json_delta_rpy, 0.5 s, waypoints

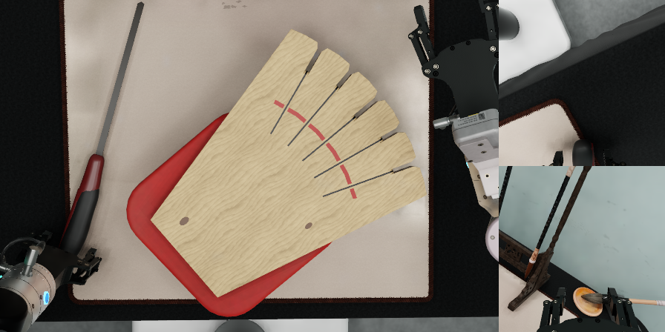R 596 -224 168, 95 32 -5, 30 -84 45, 57. L 291 222 27, 10 -3 -99, 34 94 0, 55. Camera 478 0 852, -9 -2 -100, 3 -100 2

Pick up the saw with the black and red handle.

{"right": {"position": {"x": -25.3, "y": 22.1, "z": 47.6}, "rotation": {"roll": -34.3, "pitch": -5.0, "yaw": 12.2}, "grip": 0.74}, "left": {"position": {"x": -1.2, "y": -1.0, "z": -8.6}, "rotation": {"roll": -0.2, "pitch": 0.0, "yaw": 0.1}, "grip": 0.00}}
